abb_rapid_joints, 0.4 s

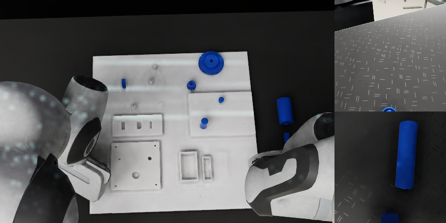R joints -10 16 0 -163 -1 180 32, 337 -308 28, 0 0 -100, 6 -100 0, 30. L joints -25 29 11 -138 10 123 -125, 316 214 16, -60 38 -70, 53 85 1, 41. Camera 147 -23 1006, 32 -2 -95, -6 -100 0
T_ROB_R: MoveAbsJ [-10.3,16.2,0.0,-163.2,-1.1,179.6,32.5], vmax, fine, tool0;
T_ROB_R: g_MoveTo 30.2;
T_ROB_L: MoveAbsJ [-24.9,28.9,10.7,-138.1,10.0,122.7,-125.4], vmax, fine, tool0;
T_ROB_L: g_MoveTo 41.4;

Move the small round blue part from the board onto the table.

T_ROB_R: g_MoveTo 29.6;
T_ROB_L: MoveAbsJ [-26.3,22.2,7.4,-136.0,12.1,116.1,-117.5], vmax, fine, tool0;
T_ROB_L: g_MoveTo 41.2;
